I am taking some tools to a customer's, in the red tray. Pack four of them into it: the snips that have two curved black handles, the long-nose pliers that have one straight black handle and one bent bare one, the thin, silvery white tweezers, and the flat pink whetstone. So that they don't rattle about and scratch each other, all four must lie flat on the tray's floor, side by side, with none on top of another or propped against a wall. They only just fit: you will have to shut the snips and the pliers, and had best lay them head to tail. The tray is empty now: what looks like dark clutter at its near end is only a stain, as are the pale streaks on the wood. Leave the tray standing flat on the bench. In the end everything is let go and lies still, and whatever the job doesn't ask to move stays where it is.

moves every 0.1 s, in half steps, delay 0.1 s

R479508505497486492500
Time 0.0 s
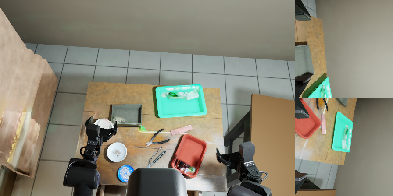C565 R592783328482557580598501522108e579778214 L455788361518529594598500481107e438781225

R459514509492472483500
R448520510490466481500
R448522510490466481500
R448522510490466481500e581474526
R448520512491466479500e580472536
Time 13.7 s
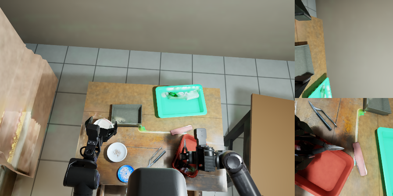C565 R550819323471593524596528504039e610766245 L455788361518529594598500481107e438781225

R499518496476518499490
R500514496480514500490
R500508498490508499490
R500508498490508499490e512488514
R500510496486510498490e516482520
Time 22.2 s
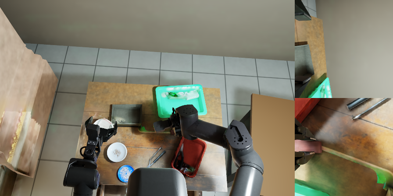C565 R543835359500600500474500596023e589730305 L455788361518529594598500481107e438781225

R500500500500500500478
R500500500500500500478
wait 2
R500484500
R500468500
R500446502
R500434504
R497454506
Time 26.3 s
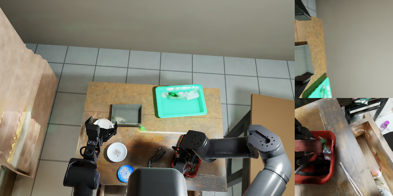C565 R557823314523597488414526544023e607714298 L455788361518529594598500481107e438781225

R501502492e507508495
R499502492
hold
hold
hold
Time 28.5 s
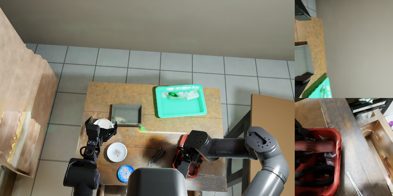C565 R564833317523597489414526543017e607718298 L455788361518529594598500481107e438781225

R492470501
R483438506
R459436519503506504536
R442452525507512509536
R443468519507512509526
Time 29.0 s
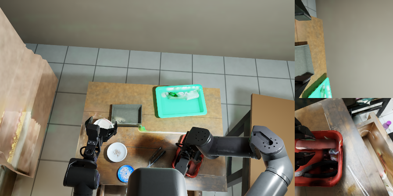C565 R558822319520597489415523548044e608716297 L455788361518529594598500481107e438781225

R439482521509514509508e489518505
R431494520509518511500e483528508
R428500515506518513500
R428500515506516513500
R427502519509518511500
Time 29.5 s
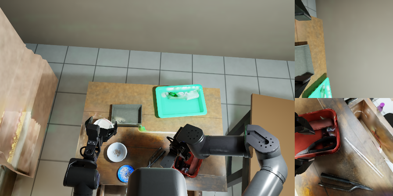C565 R542820324510599494422512561052e604720300 L455788361518529594598500481107e438781225

R431502520509518511500
R436514516507516511500
R444524515505512509500
R452526510503510506500
R463520509503508504500e476536501
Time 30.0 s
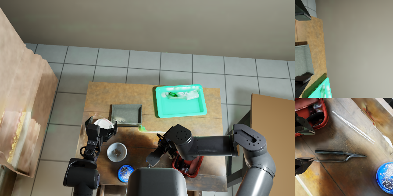C565 R527824328501600499430502571052e596726303 L455788361518529594598500481107e438781225

R475522507e482532500
R484524502
R488520502
R490516503
R492514503
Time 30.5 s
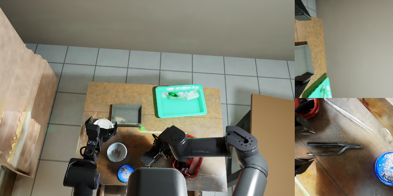C565 R523828329501600500431501573052e592731303 L455788361518529594598500481107e438781225

R494512503500502500500
R494510503
R494510503
R494510503
R494508501
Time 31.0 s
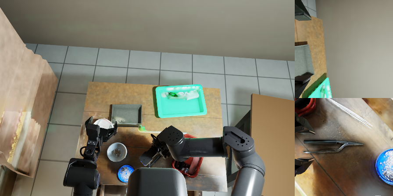C565 R521831330501600500432501573052e590733303 L455788361518529594598500481107e438781225

R496504500
hold
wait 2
R498512500
R500522498
R502522496
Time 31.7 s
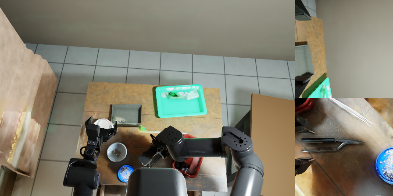C565 R521833330500600500432500573052e589734303 L455788361518529594598500481107e438781225

R502518498
R500510500
R500506500
R500504500502500502460
R500502500502500502460
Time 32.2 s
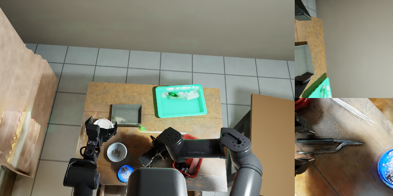C565 R521835330500600500432500573041e589736303 L455788361518529594598500481107e438781225

R502500498500500500460
R500500498500500500468
R500500500500500500468
R500500500500500500468
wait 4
R500484500
R500468500
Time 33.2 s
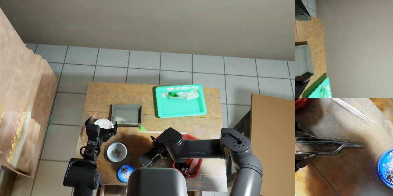C565 R521835329500600500432500573033e590735303 L455788361518529594598500481107e438781225

R500448502
R500436504
R497456506
R497482506
hold
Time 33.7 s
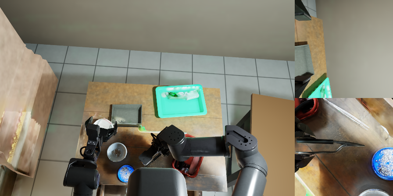C565 R521825330500600500432500573033e593729303 L455788361518529594598500481107e438781225

hold
R530490506500492500490
R557482511500482500490
R567480516500482498490
R567488516500480498490
R570494517500476500490
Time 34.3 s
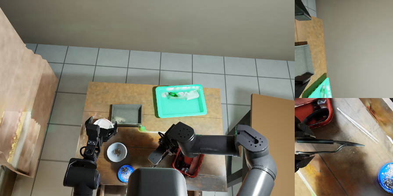C565 R532822331500600499422500563033e601725301 L455788361518529594598500481107e438781225

R578500520502476500490
R554500517502486498490
R555502513500486498490
R559502513500480500490e529496477
R568504519502484498490e531498476
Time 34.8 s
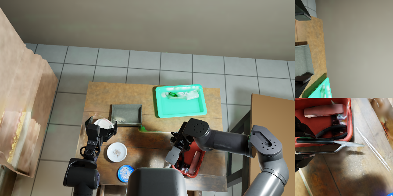C565 R547822334500600500412500547033e608720297 L455788361518529594598500481107e438781225

R553506513500488500490
R528504505500492500490
R527504509500496500490
R525506507500494500490
R531508508500494498490
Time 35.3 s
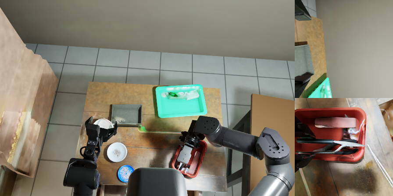C565 R556823336500600500409500541033e612720294 L455788361518529594598500481107e438781225

R522506505
R517504506500496500490
R515504506
R516504504
R514502504502498500490
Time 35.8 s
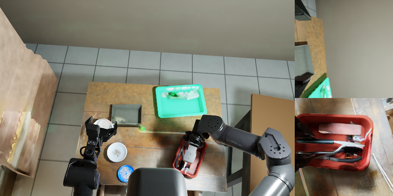C565 R560824337500600499407500537033e613719293 L455788361518529594598500481107e438781225

R512502503
R512502503500496500490
R510502503
R506502503
hold
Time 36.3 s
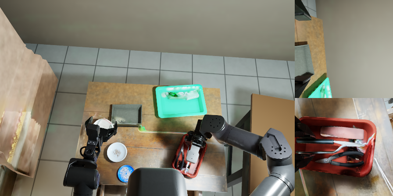C565 R562825338500600500407500536033e613720293 L455788361518529594598500481107e438781225

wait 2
R502522500500498500490
R502542498500494500490
R503548494
R501540494
R498524500
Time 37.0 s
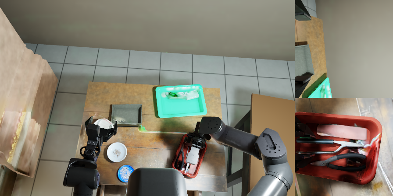C565 R562832338500600500406500533033e611722294 L455788361518529594598500481107e438781225

R494514503
R491506507
R489502507
R493500505500502500514
R496500501500502500510
